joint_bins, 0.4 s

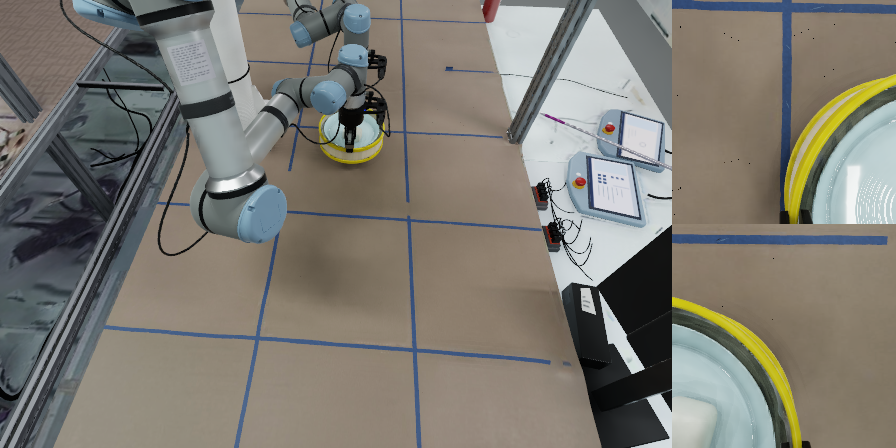R joints 34 -66 110 -95 112 65, 401 -215 114, 0 0 -100, -1 -100 0, 11. L joints -26 -143 -88 -83 -108 -71, 404 -5 115, 0 0 -100, -1 -100 0, 11. Camera 420 -1127 996, -4 57 -82, 100 7 0

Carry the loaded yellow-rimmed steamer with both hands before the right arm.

143 91 138 150 137 115 0 136 88 177 117 133 122 0
